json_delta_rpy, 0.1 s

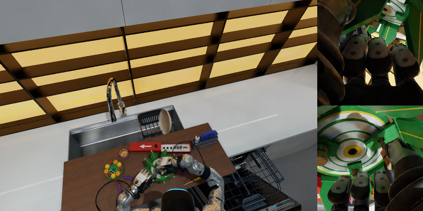R 212 51 122, -48 17 -86, -35 -94 1, 14, tips 14 -93 141, 11 -117 139, 12 -90 92, 28 -90 92, 44 -95 87. L 179 91 127, 10 -68 -73, 80 -38 46, 4, tips -4 104 130, -7 119 129, 0 97 84, 14 99 85, 28 102 82. Camera -56 61 1038, 63 1 -78, 1 -100 -1

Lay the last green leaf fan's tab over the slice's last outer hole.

{"right": {"position": {"x": -0.2, "y": 0.6, "z": -0.4}, "rotation": {"roll": 0.2, "pitch": 0.5, "yaw": -0.1}, "grip": 0.08}, "left": {"grip": 0.00}}
